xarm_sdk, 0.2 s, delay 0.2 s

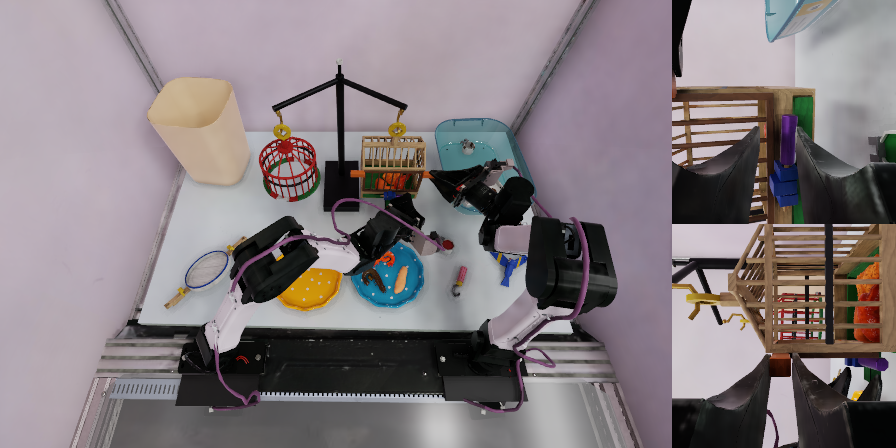R 404 -216 205, 78 62 2, 2 1 -100, 14. L 375 -156 131, 71 -68 -18, -22 3 -97, 25. Camera -123 9 849, 51 3 -86, 1 -100 -3
right.set_servo_cartesian([403.8, -215.8, 205.0, -89.1, -0.3, -51.4])
right.set_gripper_position(138)
left.set_servo_cartesian([374.8, -156.4, 131.0, -100.6, -7.6, -132.6])
left.set_gripper_position(243)

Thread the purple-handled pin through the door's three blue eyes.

right.set_servo_cartesian([403.9, -218.1, 205.5, -88.9, -0.6, -51.9])
right.set_gripper_position(0)
left.set_servo_cartesian([355.7, -157.4, 125.7, -101.2, -7.8, -132.5])
left.set_gripper_position(249)
